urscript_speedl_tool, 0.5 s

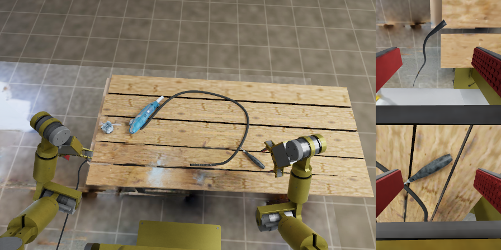R 354 1106 376, -17 97 16, 24 20 -95, 83. L -448 1082 374, -1 100 -1, 100 1 -6, 83. Camera 1196, 1 90 45, 100 -1 0

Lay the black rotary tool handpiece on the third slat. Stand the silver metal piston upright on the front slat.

speedl(in_tool([-0.019, -0.026, 0.037, 0.10, -0.09, 1.11]), a=5) # right
rq_move(0) # right
speedl(in_tool([0.000, 0.000, 0.000, 0.00, 0.00, 0.00]), a=5) # left
rq_move(0) # left
